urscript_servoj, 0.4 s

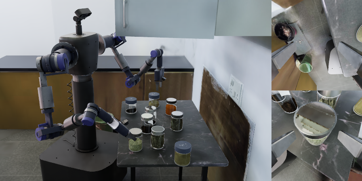R joints 99 -74 -52 -106 52 101 -53, 484 -396 100, 45 53 -71, 77 -64 1, 90. L joints 58 83 -91 -109 -12 139 -18, 414 466 96, 1 -1 -100, -3 -100 1, 90. Camera 989 -1673 873, -33 88 -34, 94 35 0
servoj([1.7306, -1.2937, -0.9074, -1.8460, 0.9022, 1.7543, -0.9214]) # right
rq_move(1) # right
servoj([1.0192, 1.4467, -1.5969, -1.9025, -0.2062, 2.4325, -0.3160]) # left
rq_move(0) # left

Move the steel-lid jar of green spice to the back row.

servoj([1.7595, -1.3247, -0.9634, -1.7951, 0.8461, 1.6982, -0.9294]) # right
rq_move(4) # right
servoj([1.0267, 1.4468, -1.5979, -1.9068, -0.2056, 2.4303, -0.3149]) # left
